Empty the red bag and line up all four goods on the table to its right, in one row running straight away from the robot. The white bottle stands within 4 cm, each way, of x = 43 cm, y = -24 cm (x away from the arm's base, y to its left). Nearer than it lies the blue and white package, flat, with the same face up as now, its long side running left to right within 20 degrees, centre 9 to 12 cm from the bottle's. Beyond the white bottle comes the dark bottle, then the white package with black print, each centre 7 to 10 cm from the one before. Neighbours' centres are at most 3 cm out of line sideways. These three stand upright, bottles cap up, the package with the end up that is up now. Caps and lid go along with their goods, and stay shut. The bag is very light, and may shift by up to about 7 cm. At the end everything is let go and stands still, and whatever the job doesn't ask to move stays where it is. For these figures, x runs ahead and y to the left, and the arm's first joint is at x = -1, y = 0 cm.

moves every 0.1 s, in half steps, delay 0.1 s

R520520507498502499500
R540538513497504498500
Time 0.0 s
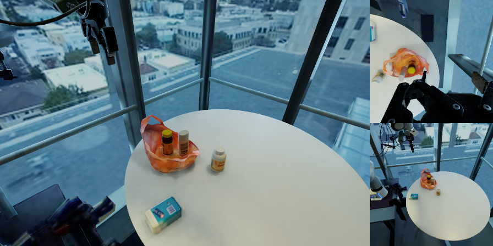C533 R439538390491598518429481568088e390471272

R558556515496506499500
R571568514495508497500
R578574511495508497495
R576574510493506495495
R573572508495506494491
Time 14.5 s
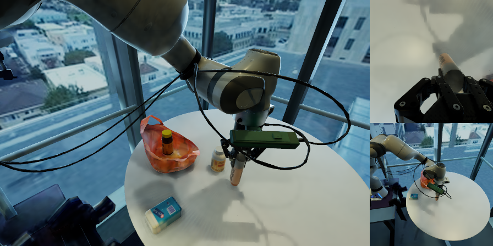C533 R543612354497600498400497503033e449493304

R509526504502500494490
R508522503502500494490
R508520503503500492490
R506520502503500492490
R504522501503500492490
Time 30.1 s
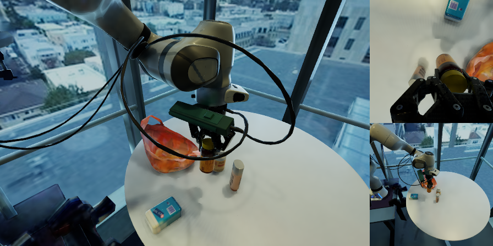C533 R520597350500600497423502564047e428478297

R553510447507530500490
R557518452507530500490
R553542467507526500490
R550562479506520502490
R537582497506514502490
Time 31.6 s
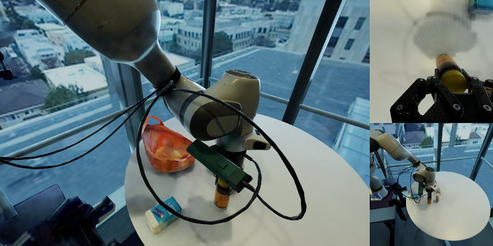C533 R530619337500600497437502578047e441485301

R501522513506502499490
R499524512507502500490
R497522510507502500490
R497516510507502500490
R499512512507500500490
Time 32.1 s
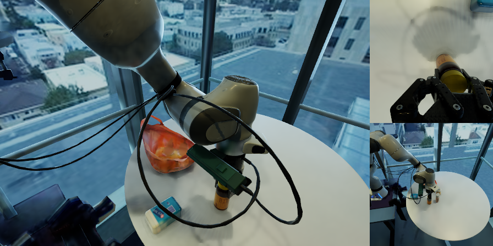C533 R530622337500600497437502578047e442486302

R499506512
R499506512
R499506512
R499506512
R499506512
R499506509
R499506504
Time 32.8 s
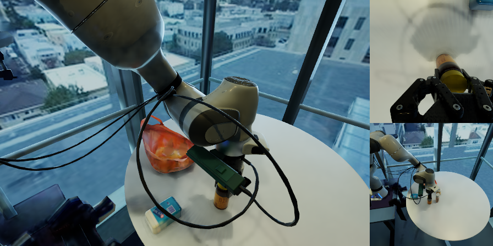C533 R530622338500600499438500579047e442486302

R498506503
R497506500
R496506502
R496506502
R496506502
R497506500
R497506500
R497506500
R497506500
R497506500499500502531
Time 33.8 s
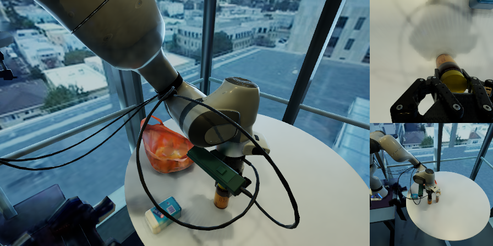C533 R530622338500600500438500578047e442486302

R497506500499500502531
R497506500499500502531
R499502502500500500523
R503498500498500499515
R503494500498500499505
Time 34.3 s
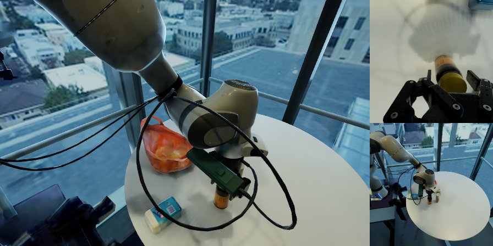C533 R529624338499600500437499578075e443487302

R503492500
R503492500
R503492500
R504492498
R504492498
R504492498
R504492498
R498466496
R495440494
R490414493
R481396489
R457408481496502502500
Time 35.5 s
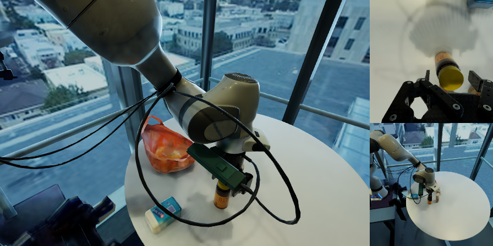C533 R530616339501600502437499578078e439484300

R435428473
R414466466495504504500
R403492460495506504500
R398510457493508503506
R401518459496508499506
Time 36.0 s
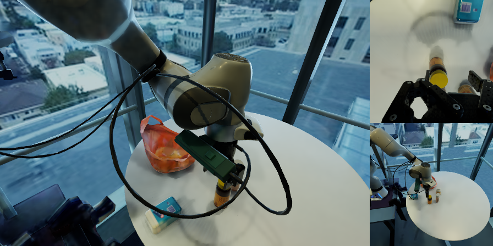C533 R519610336499600501438498579079e431478295

R403520460497506498507
R404520463497506498500
R404518463498506496500
R405516464498506496500
R411514466498506496500
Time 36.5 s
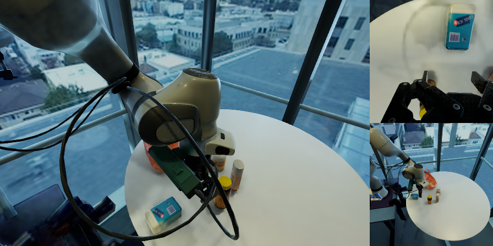C533 R503617331498600500440498580086e424475292

R420510470498506496500
R433506474498506496500
R454498482499506494500
R463496486501504496500
R469494488
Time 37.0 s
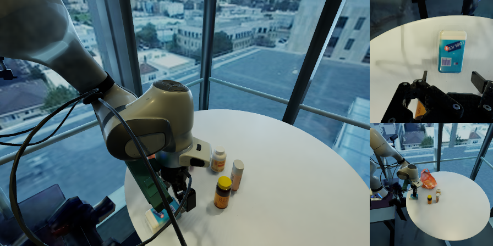C533 R491620327498600500441499581086e419473289

R469496488
R473496490
R474496491500504497500
R477494491
R479494492
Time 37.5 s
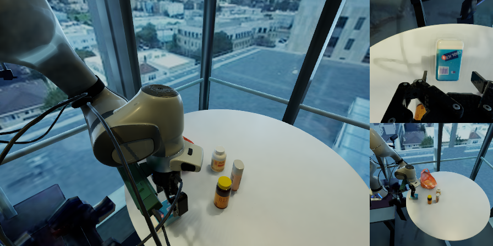C533 R487622326498600500442499581086e417473288

R479494492
R485492494
R488490496
R494488498
R496488499
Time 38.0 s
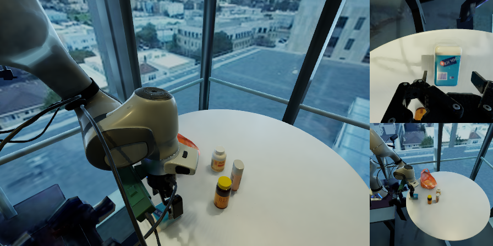C533 R485623325498600501442498581086e416473287

R497488500
R497490500
R498490499
R498490499
R498490499
R498490499
R498490499
R497490498
R497492498
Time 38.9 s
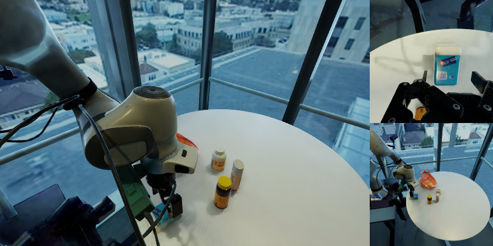C533 R485622325499600500442499582086e415472287

R497496498
hold
hold
hold
hold
R507516497
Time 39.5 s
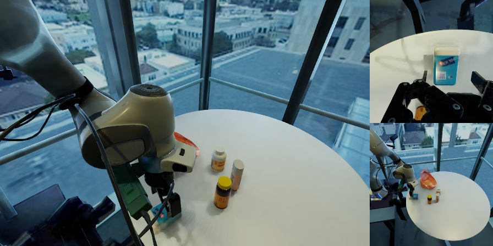C533 R484621325500600500443500582086e415472286

R511530498
R508550499
R508568499
R506572499
R504572501
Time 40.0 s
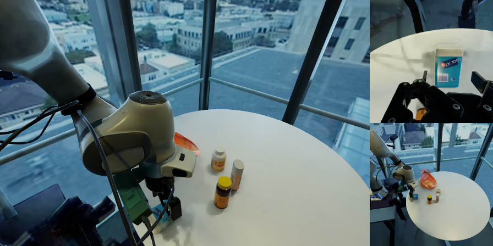C533 R485627324501600501443500582086e419473289

R506562502
R508554503
R502536504
R498522503
R499512504
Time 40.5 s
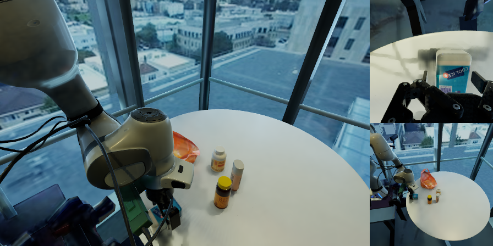C533 R484634323500600500443500582086e425476293

R501508506
R502508504
R502508504
R502508504500500503460
R502508504500500503460
R502508504500500503460
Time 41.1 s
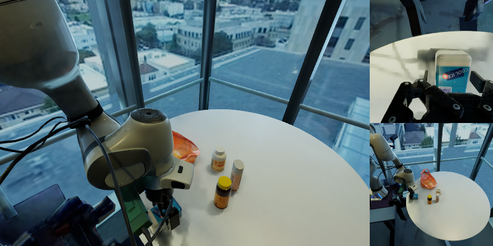C533 R484634323500600500443500582074e425476294

R502508504500500503460
R502508504500500503460
R502508504499500502460
R502508504499498502460
R502508504499498502460
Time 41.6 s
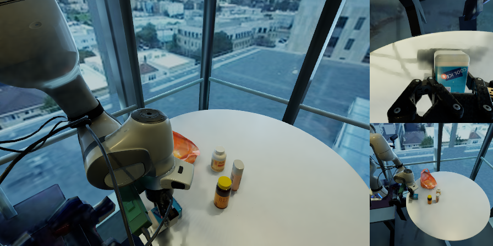C533 R484634324500600500443500582058e425476293

R503508502
R503508502
R503508502
R503508502
R496494499
R489480495
R495460497
R503438500
R503440500
R504448498
R497462493
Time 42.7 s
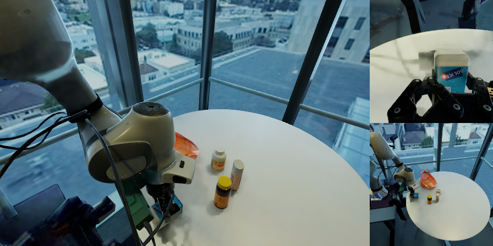C533 R484629325500600500443500582058e423475292

R495474489
R494480488
R494482488
R494482491
R494482491
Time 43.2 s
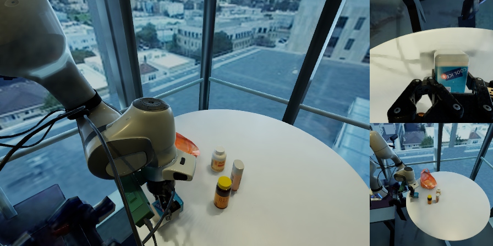C533 R485628325500600500443500582058e421474291

R496482492
R496484492
R496486492
R496488492
R496492495
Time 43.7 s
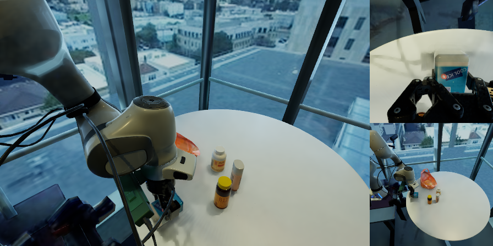C533 R484627324499600500443500582058e420474290

R495496497
R495498497
R497500498
hold
hold
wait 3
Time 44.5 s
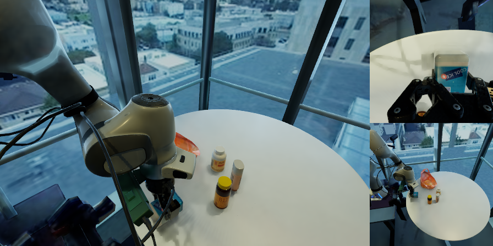C533 R484626324500600500442500582058e419473289

hold
hold
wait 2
R504500491500518500490
R510498483500532500490
R516498474500544500490
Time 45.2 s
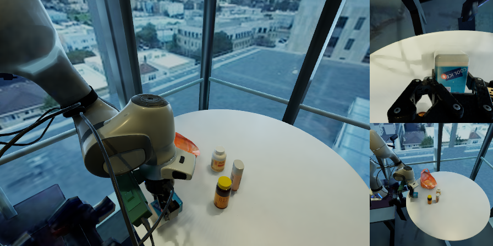C533 R484626323500600500445500584058e419473289

R518498471500550500490
R519496470500552500490
R522496469500552500490
R524496470500554500490
R525496469500554500490
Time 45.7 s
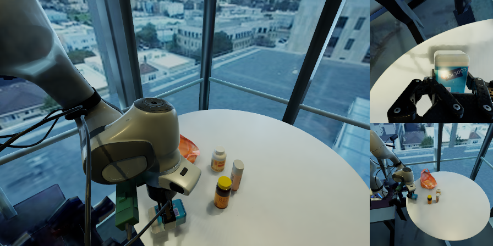C533 R487626318500600500476500597058e419473287

R527496470500554500490
R528496471499554502490
R528498471499554502490
R530498472499554502490
R531502470499554502490
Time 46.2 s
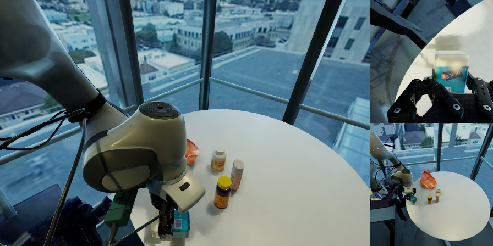C533 R490625312500600500509500600058e419473286

R533504472499554502490
R533508472499554502490
R533512472499554502490
R535520471500554503490
R537526472500556503490
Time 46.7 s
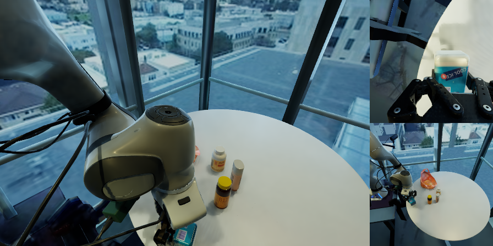C533 R494624307501600500541499591058e420473285

R537538475500550503490
R537544480499544502490
R535548486499536502490
R533544492500528500490
R528542495500518500490
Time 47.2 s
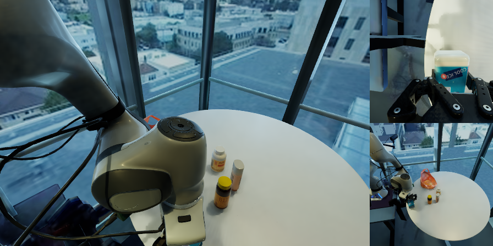C533 R496628303499600500562501579058e425475287

R522540496500512497490
R517538497500508497490
R513538499500506497490
R510536500502506497490
R512534501502506497490
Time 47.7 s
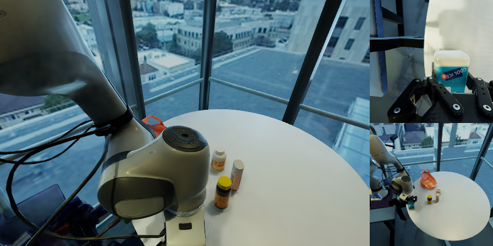C533 R497632302498600499565502576058e428476289

R510528503
R510524503
R510520503
R512518504
R512518504
